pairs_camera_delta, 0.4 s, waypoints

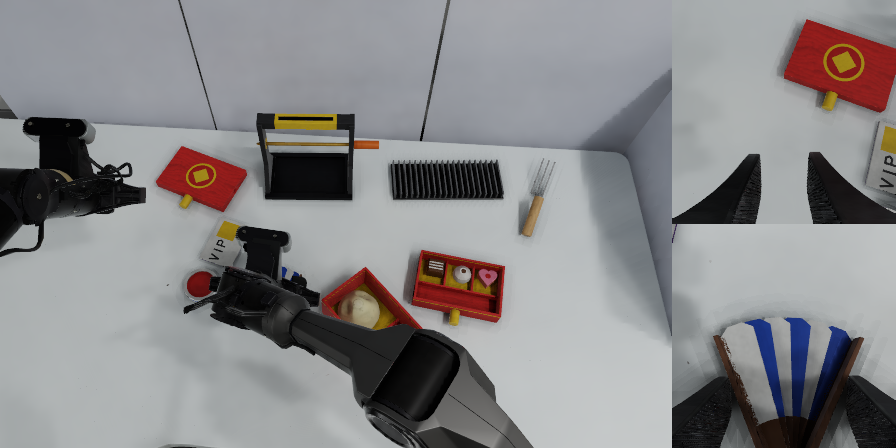R -99 104 879, 7 8 99, 99 14 -8, 62. L -327 -48 773, 2 -9 100, 100 5 -2, 24. Camera 827, 0 -50 -87

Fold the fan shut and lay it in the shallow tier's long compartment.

R: position x=+0 y=-1 z=+0 rotation rx=+0.2 ry=+0.1 rz=+0.0 grip=-62 | L: position x=+0 y=+0 z=+0 rotation rx=+0.1 ry=+0.0 rz=+0.0 grip=-1
